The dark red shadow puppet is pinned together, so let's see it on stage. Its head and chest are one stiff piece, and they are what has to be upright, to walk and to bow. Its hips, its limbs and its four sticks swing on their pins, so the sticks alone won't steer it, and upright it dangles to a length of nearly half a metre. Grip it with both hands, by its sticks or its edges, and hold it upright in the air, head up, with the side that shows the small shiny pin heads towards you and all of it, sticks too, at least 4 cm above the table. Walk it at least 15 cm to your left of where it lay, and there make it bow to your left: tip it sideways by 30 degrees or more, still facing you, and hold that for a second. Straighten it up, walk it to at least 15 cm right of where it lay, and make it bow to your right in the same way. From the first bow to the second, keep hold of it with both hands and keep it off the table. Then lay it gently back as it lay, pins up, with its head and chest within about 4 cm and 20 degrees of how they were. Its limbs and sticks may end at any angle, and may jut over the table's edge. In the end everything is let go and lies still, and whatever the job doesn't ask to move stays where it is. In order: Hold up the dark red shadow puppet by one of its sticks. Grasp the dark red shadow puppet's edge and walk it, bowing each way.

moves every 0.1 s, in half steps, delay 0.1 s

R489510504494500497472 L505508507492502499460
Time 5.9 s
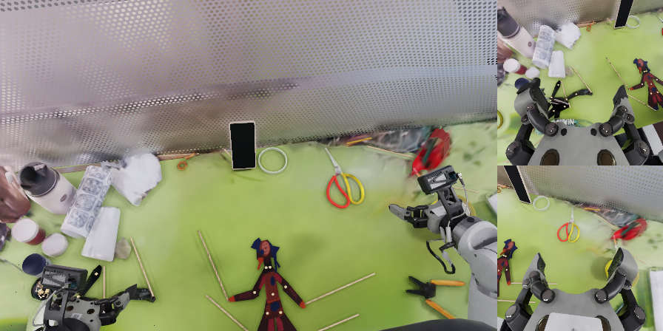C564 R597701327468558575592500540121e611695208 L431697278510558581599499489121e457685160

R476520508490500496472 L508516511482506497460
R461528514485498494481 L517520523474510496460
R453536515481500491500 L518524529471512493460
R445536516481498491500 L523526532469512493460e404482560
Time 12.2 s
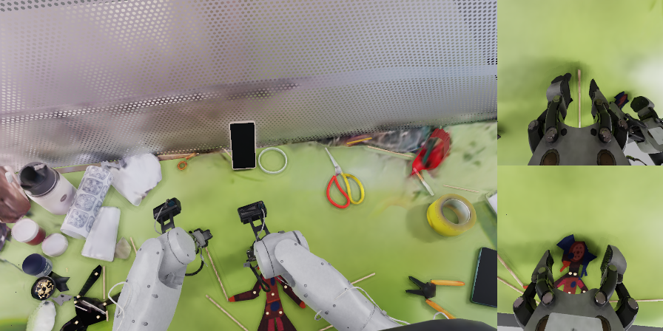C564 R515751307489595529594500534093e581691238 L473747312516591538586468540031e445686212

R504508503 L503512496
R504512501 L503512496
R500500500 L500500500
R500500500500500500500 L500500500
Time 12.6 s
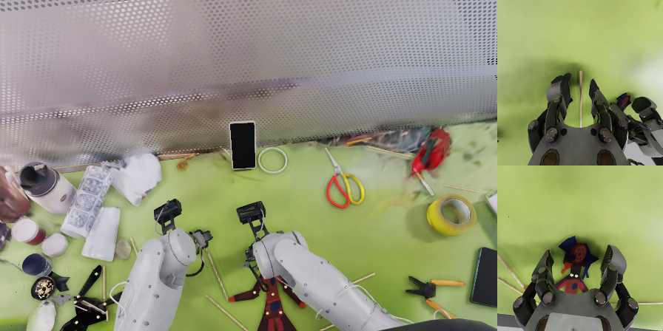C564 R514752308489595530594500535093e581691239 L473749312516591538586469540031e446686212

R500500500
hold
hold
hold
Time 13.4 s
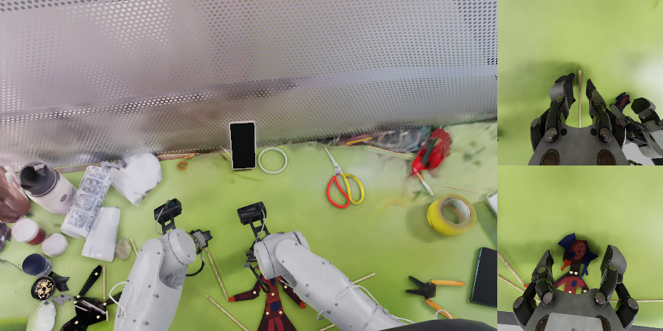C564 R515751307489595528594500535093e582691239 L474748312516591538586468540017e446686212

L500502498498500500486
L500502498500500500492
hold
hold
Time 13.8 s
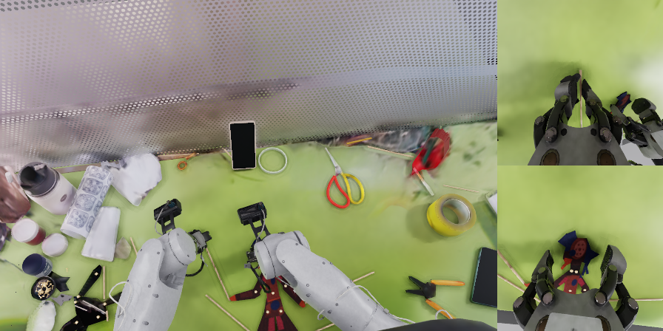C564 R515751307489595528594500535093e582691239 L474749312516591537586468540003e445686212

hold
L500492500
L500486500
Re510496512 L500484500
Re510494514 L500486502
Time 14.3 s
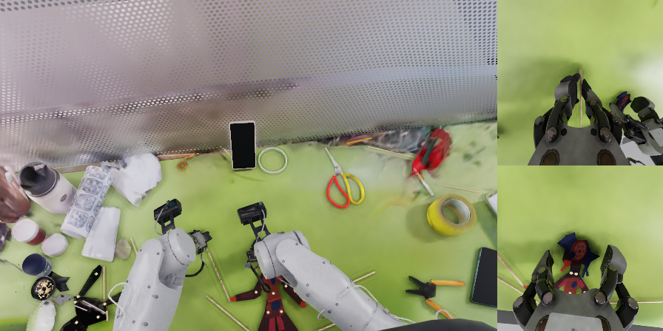C564 R515751306489595528594501535093e582691239 L474747312516591537586468540003e445686211

R501500504 L500486502
L498486502
L498486502
L498490502
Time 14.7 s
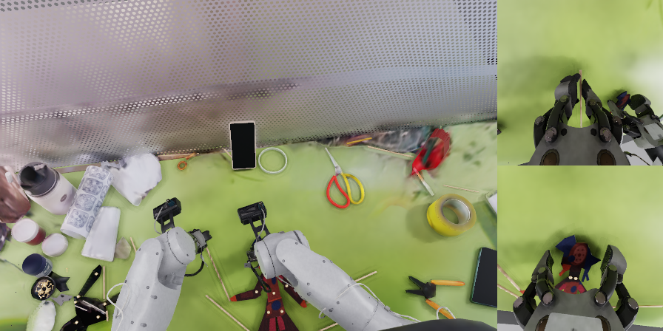C564 R515751307489595528594500535093e583691240 L474745312517591537586468540003e444686211

R500500498500500500494 L499494504e510504500
R502500500500500500494e509496509 Le510504500
Re509496509
hold
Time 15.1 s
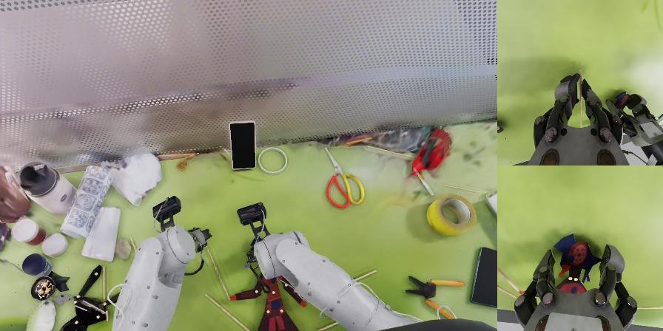C564 R515751306489595528594501535088e584690241 L474744312516591537586468540003e445686212

hold
hold
R500500498500500500460
R500500500500500500460
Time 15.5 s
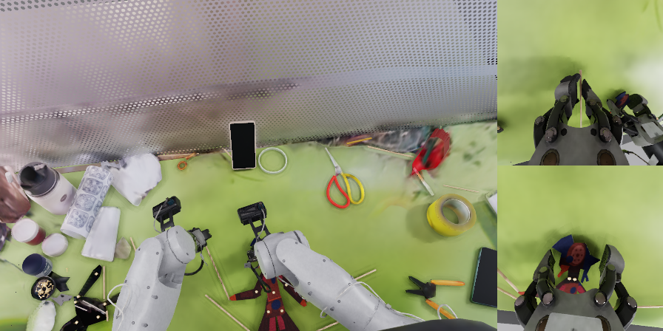C564 R515751307489595528594500535085e584690241 L474744312516591537586468540003e445686211

R500500500500500500463
R500500500500500500463
R500500500500500500463
hold
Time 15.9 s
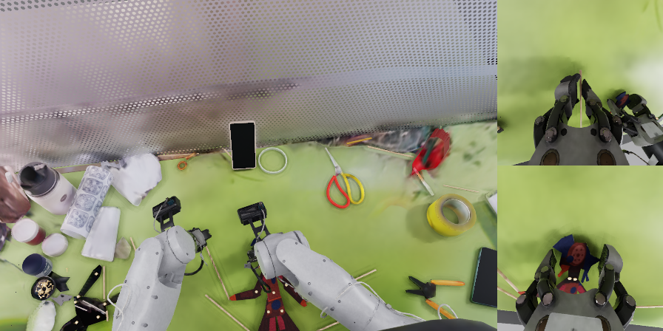C564 R515751307489595528593500535082e584690242 L474744312516591537586468540003e445686212

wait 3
R499482508502500500490 L499480506
R498462516504500501490 L498462514504500501499
R493436533510500502490 L493432533512500502499
R491422545514500502490 L491416543514500502499
R489408557518500503490 L489400555517500505499
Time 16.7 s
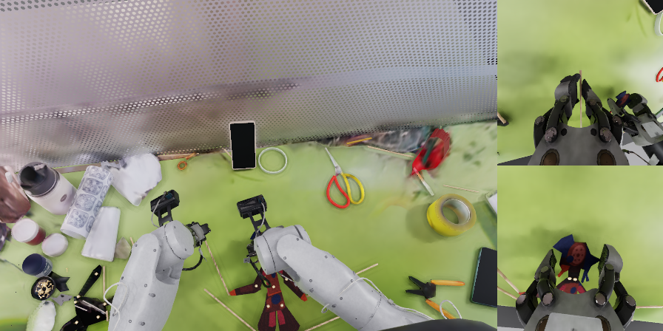C564 R515743311489594532594499535082e585688244 L474735315516590540586467539003e444685214

R490404561520500503490 L491394559520500503499
R490402563520502503490 L491392559522500503499
R490402563519502505490e501468545 L489392559522500503499
R490402561521500505490e501466543 L491390557522502503499
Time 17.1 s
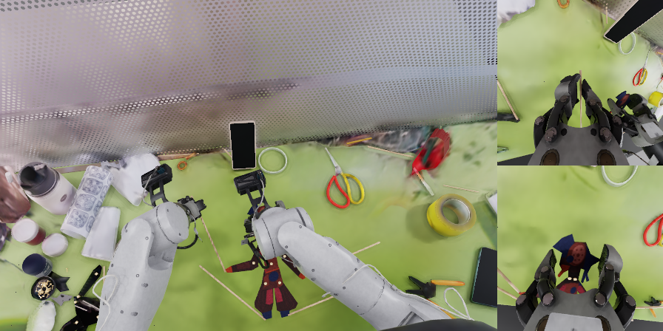C564 R513724322487589544594497534082e584684251 L472715326514584552587464534003e442681220

R492400562524500504490 L491390555524502504499e503482535
R493400560524502504490 L492390553523502506499e505482533
R491400555524502504490 L496390552524502504499
R490396551526502504490 L497386548526502504499
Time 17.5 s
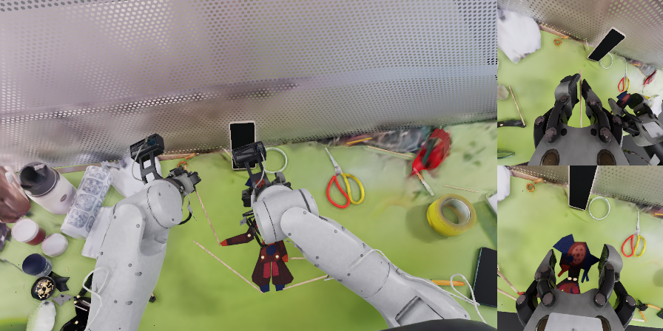C564 R511705335485580558594494533082e584678259 L470694337512576564589463527003e442677227

R490398549525502506490 L497384544528502504499
R493396547525502506490 L498382540528502504499
R493394543527502506490 L498380538530502505499
R492392539529502507490 L499378532531502507499
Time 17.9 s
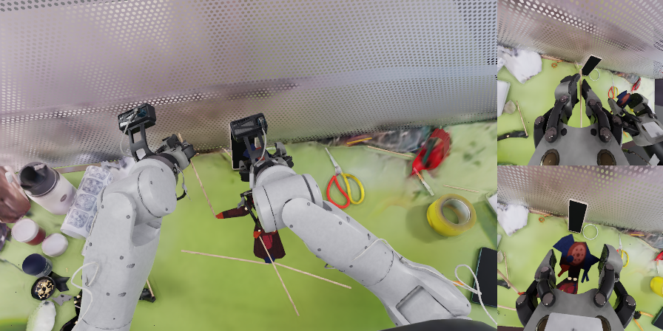C564 R510684344484568571595491530082e582673263 L469672346511564576590461519003e441673232

R493394533529502509490 L500378526531502507499
R496392528531502509490 L501378518533504507499
R496392524533504509490 L504376513533504507499
R497392518535504507490e486496500 L503380505535502507499
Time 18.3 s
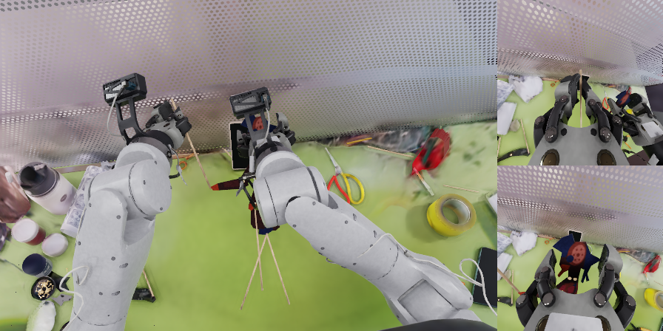C564 R509663351482550585596490526082e582669266 L469649350510546588592463509003e441669236

R498394514535502507490e484502496 L504380499539502508499
R495408505535500509490 L505388491539502510499
R498414500535500509490 L504398484537502510499
R499424494535500509490 L506410477537502508499
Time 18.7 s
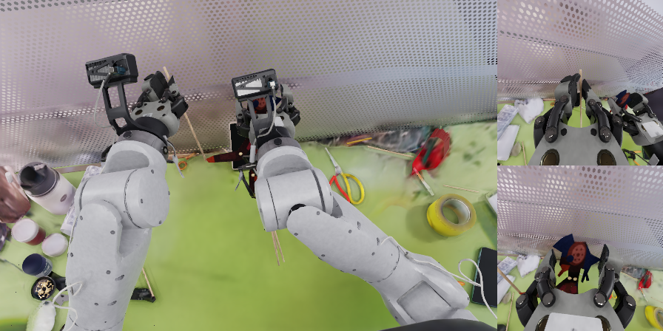C564 R509642354482525595597490521082e580669266 L470626350510522597595468498003e441668237

R501430492535500507490e495524481 L507422471537502508499e511522483
R502446488535500507490e492532472 L507440467537500508499e512530474
R500456486535500509490 L507448465538500506499
R500470484533500507490 L508466463536500506499
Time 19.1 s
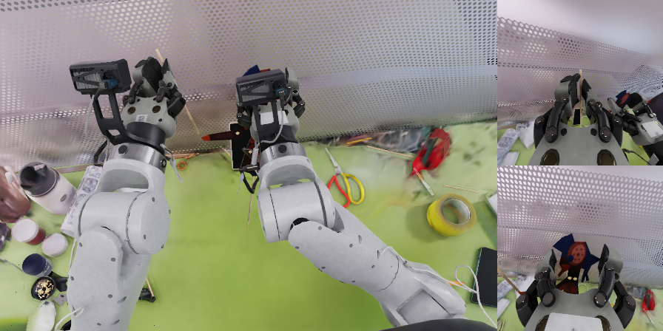C564 R510626353482496598598490518082e580673263 L472610344510494599596476489003e442672233

R501476482534500505490 L506476462536500506499
R500492486524500504490e497530469 L504492472526500504499
R499502492514500500490e488526470 L500502484514500502499
R499504496510500502490 L500502488510500502499
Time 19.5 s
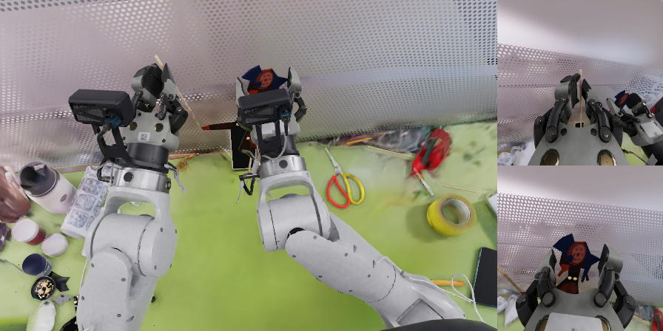C564 R510621350482475595598490516082e581677259 L473605338511473596597482484003e442678226

R499502496510500502490 L500498488510500502499
R500504498 L499500492506500501499
R500506500
R500504500
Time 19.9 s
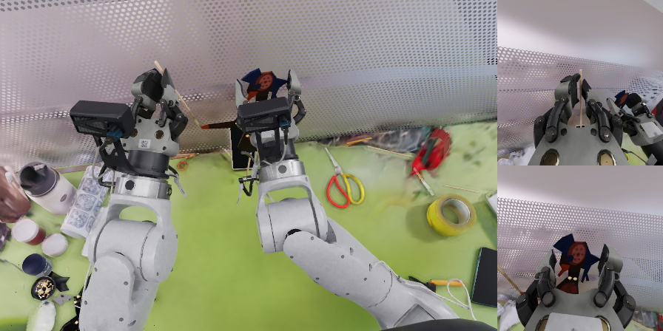C564 R510621349482469593598490515082e580680256 L473606336511469594597483483003e442680223

L500496498
L500496498
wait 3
R481500495 L481498493
R461500492498498500490 L461498488500498500499
R439500489498496500490 L442502483500496500499
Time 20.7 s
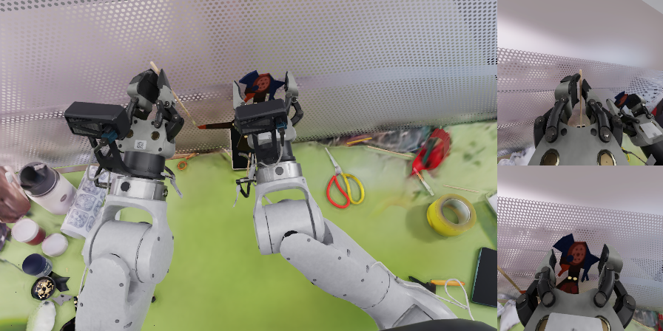C564 R508621349482470594598490515082e579679256 L470605335511468594597484483003e441680222

R429496485500496502490e440496485 L434504480500496500499
R437498486500496502490e442498481 L440504483
R435502486500494502490 L440504483500496500499
R430500483 L432502481498494500499
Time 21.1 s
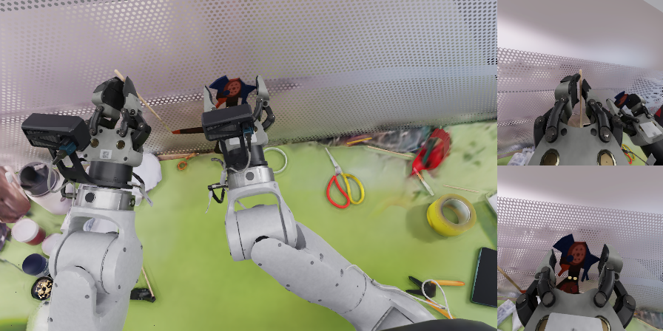C564 R496621346480470593598490518082e569678254 L459605332509468594598484485003e437680217

R424498482500496500490 L426502478
R451494488 L455502487
R451494488500496500490 L455504487500496500499e498506484
R438494484 L442504483e497506479
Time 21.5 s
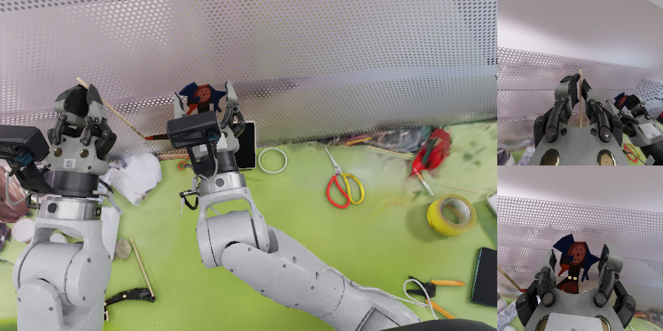C564 R484622343478470593598490520082e561675253 L447605328506468595598484488003e433680212

R424496480500496500490 L426504478498496498499
R451496488 L453506489
R453496489500496500490 L453506489498496500499
R439496487 L440506485500496500499
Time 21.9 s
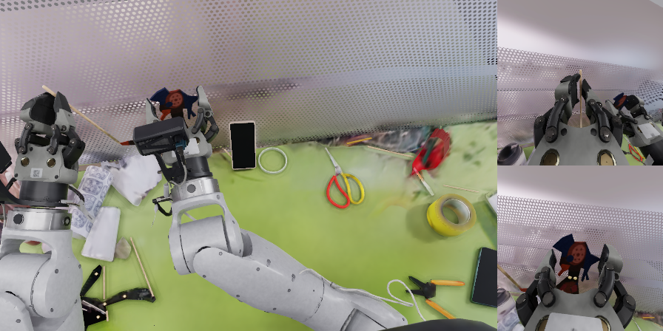C564 R473622341476470592597490522082e554671252 L437605325505468595598484490003e432680208

R426496482500496500490 L424506480
R452494486 L453506489
R459496490504496490490 L455518491500496488499
R453496487507496481490 L445534487503498478499
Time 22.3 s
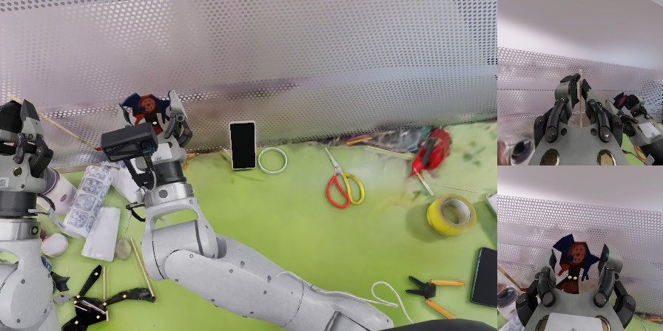C564 R462622338474470592596489524082e547666251 L426605321502467594598483491003e431680204

R455496487505498481490 L447538488503498480499
R469494489506498477490 L461548492504498474499
R477494492511498469490 L468556495507498467499
R483498495511498465490 L472572498506500462499
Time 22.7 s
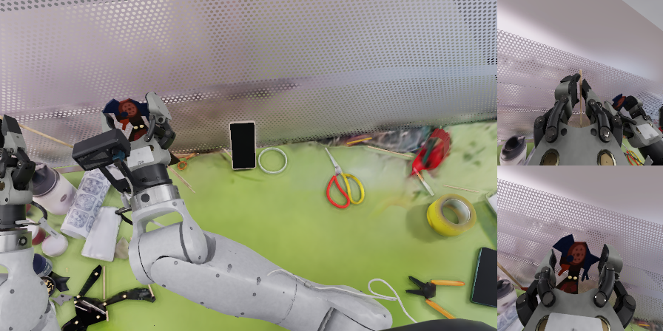C564 R455623337468472590593472524082e546662253 L417612319496463593594467491003e436684200

R483498493512500463490e522478538 L476574498506500462499
R485498494512500463490e522474538 L482574499506500462499
R485496494513498466490 L486570500506500464499
R491494495509498479490 L492548501504500476499
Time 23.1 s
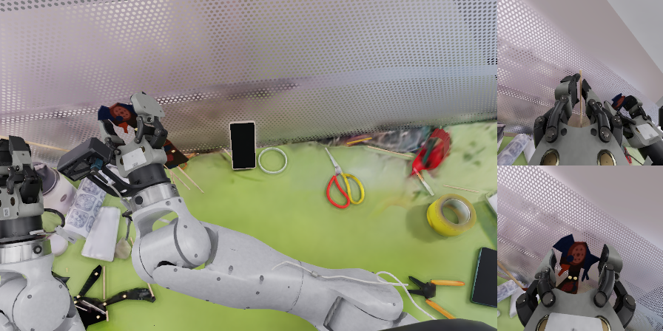C564 R451624336461475589582448522082e550659259 L413624318486460590583445488003e448690197

R492496497507500483490 L496542501503500480499
R490500496507500481490e511478522 L498540502503502480499
R492500497507498483490e513476522 L499542504503502480499
R494496497506498485490 L500534502502500484499e534506503
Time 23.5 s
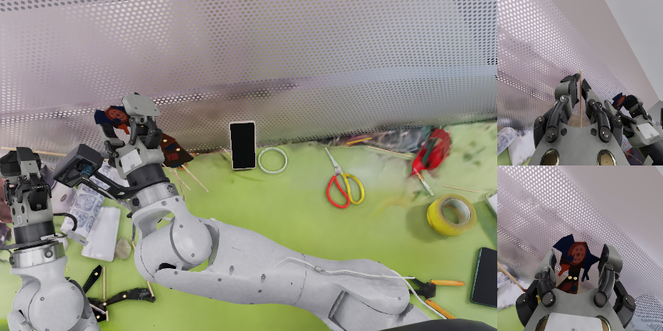C564 R450625336458477588575438520082e551656262 L412631318481459589575435486003e454692196

R496496497504500490490 L502526502500500490499
R496496497503500492490 L500520502501500492499
R496498497503500492490 L498518502501500492499
R496500497503500492490 L500520502499500492499
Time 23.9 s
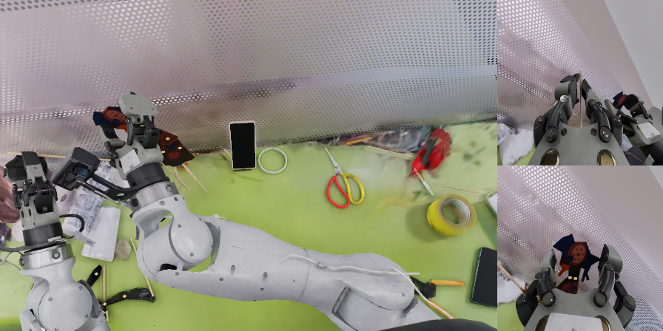C564 R449625335456479587570431518082e553654264 L412635318477459588569430485003e459692197

R496498497503498492490e506482513 L500520502499500492499
R496498497503498494490e508478515 L500520502501500492499
R496494497505500493490 L501520504501500492499
R496496497503500494490 L501516504499502494499
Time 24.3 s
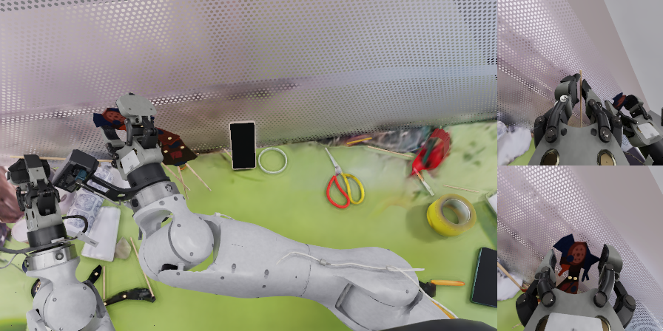C564 R449626335455480587566427518082e554652266 L412638318475459588566427484003e461693196

R496496497 L502512502
R498496498 L502508502
R498496498 L500506502
R498496498 L500506502
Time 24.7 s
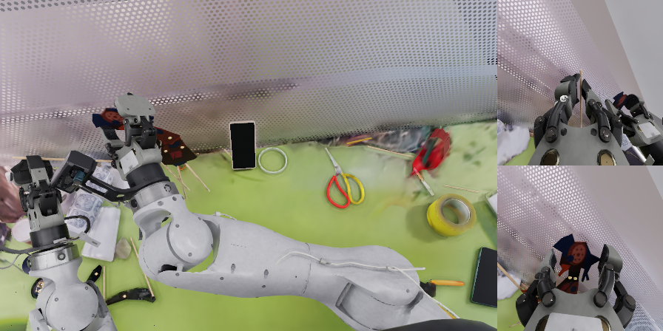C564 R449626335454480587565426517082e554651266 L412639318475459588565426484003e462693196

L500506502
L500506502
L500504502
hold
hold
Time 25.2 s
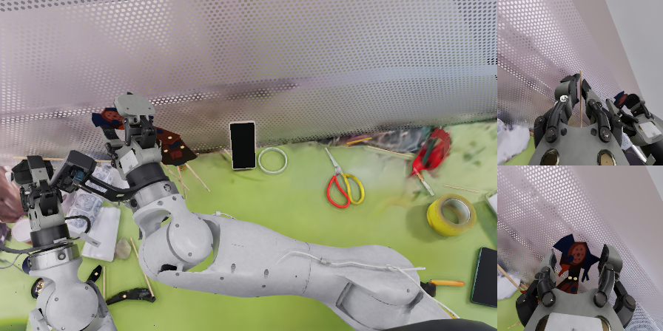C564 R449625335454480587565426517082e554651267 L413639318475459588564425484003e462693196

hold
hold
hold
hold
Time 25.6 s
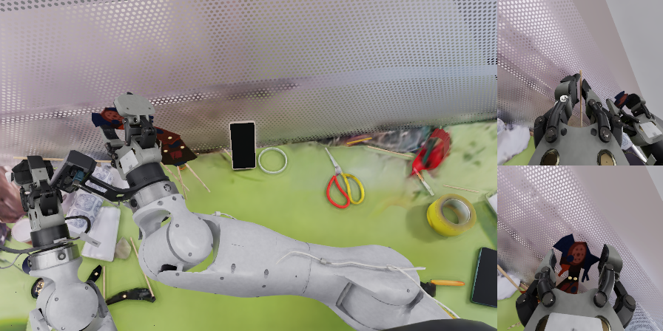C564 R449625335454480587565426517082e554651267 L412639318475460588564425484003e462693196

hold
hold
hold
hold
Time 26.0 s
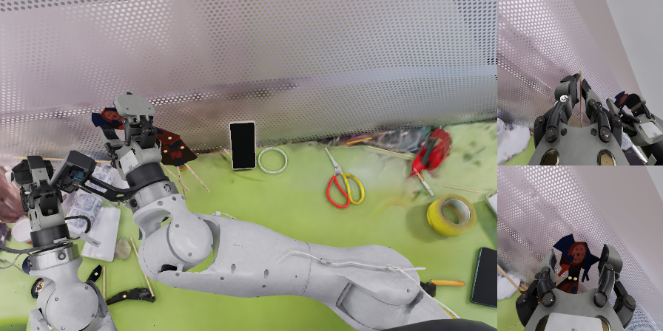C564 R449625335454480587565426517082e554651266 L412639318475460588564425484003e462693196

R502498500499500508490 L500488500499500506499
R504496501496500514490 L498476498498500514499
R508496503492500523490 L498454498494498525499
R510494504491500529490 L498440498493498531499
